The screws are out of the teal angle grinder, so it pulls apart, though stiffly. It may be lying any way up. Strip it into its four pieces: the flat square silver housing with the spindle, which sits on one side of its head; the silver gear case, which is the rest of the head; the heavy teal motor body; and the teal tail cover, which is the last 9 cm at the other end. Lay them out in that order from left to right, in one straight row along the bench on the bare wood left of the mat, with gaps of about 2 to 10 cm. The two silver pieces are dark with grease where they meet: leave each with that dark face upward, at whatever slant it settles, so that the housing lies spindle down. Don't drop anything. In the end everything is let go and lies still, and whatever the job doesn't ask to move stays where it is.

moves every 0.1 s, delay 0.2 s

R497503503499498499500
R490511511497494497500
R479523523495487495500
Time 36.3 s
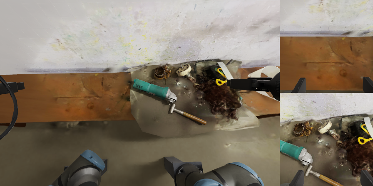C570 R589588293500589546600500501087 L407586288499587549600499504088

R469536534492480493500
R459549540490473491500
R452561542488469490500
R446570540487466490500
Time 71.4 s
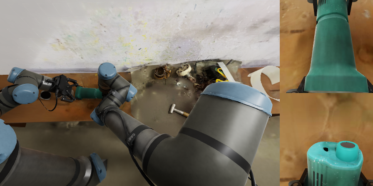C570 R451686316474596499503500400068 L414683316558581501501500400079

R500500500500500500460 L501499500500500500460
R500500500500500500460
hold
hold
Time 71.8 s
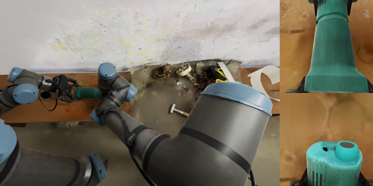C570 R451686316474596499503500400067 L414683316558581501501500400079

hold
R517500504
R550499510
R565500512
R543500507 L497500500
R511500501 L497500501
L497500501
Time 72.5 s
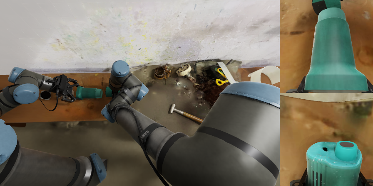C570 R466686319474597499503500400067 L415683316558581500501500400079

L497500501
L497500500
L497500500
L497500501
L498500501
L498500501
L498500500
L498500501
R500500500500500500520 L498500501501500500514
R500500500500500500520 L498499501501500500510
R500500500500500500520 L498499501501500500510
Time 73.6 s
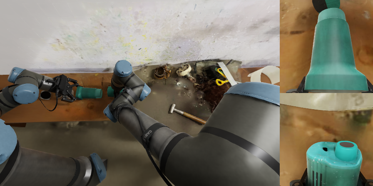C570 R467685319474596499503500400067 L414683316558581500501500400079

R500500500500500500514 L499499500500500500505
R502493500 L496493500
R503486500 L493486500
R507468500 L486470500
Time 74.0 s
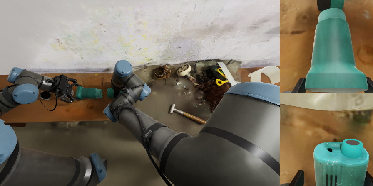C570 R467685319474596499503500400087 L414682316558581501501500400088

R510456501 L481458499
R520448501 L473451499
R527449502 L469452499
R535452502 L464454500
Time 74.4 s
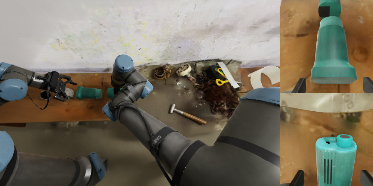C570 R470674319474596499503499400087 L409671316559581501501500400088

R538455501 L462455500
R539456501 L460456499
R540456501 L460456499
R538457501 L462457499
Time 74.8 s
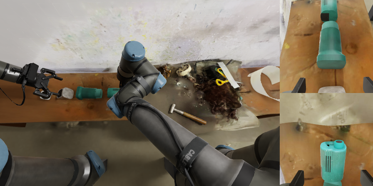C570 R482657319474596499503500400087 L396654316559581501501500400088

R537458501 L463458499
R528469501 L472470499
R520478501 L480480499
R509491501 L492492500
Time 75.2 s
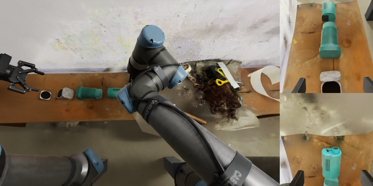C570 R495642319474596499503500400087 L382638316558581501501500400088

R504495501 L496497500
hold
hold
hold
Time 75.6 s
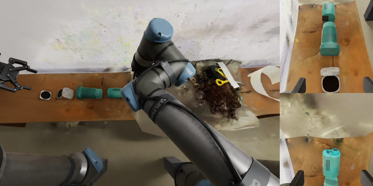C570 R498638320474596499503500400087 L379635316558581501501500400088

hold
hold
hold
hold
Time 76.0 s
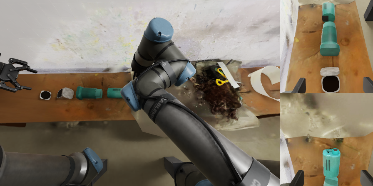C570 R499638320474596499503500400087 L379635316558581501501500400088

hold
hold
hold
hold
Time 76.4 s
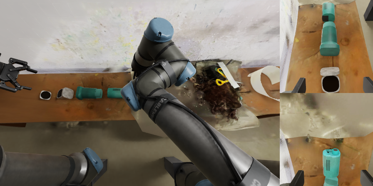C570 R499638320474596499503500400087 L379635316558581501501500400088

hold
hold
hold
hold
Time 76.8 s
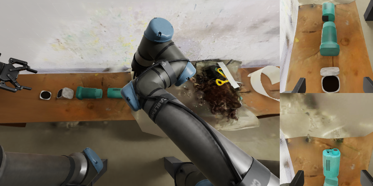C570 R499638320474596499503500400087 L379635316558581501501500400088

done
